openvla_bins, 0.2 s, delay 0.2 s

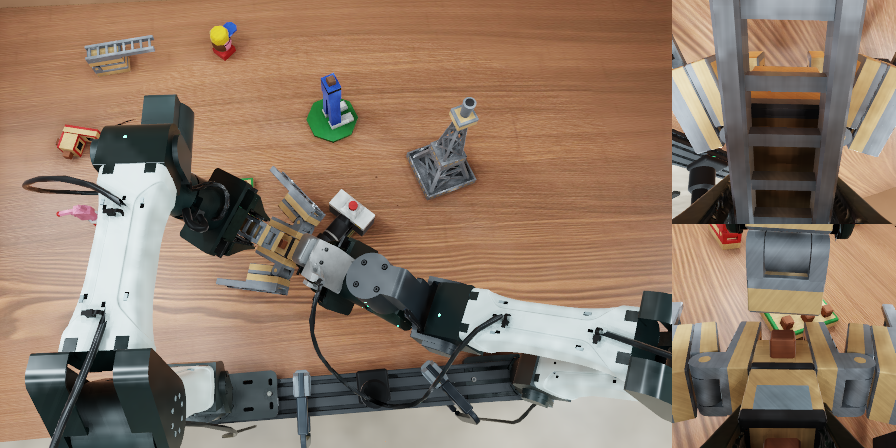R -40 49 782, -73 -32 61, 43 -90 5, 31. L -114 9 738, 49 31 82, 47 -88 5, 31. Camera 883, -1 -31 -95

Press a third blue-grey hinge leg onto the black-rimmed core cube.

126 127 125 129 126 131 41 128 128 128 129 129 128 43
